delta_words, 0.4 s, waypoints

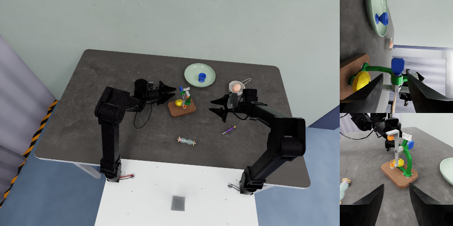R 225 789 520, -86 39 32, 35 1 94, 43. L 28 795 612, 95 14 29, 13 -99 7, 40. Camera 911, 1 86 52, 100 -1 0

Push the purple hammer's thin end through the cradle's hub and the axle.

R right 6 near 2 tipnear 6 cw 3 open 1 L right 8 up 2 away 10 tipaway 2 ccw 1 tipright 2 open 1
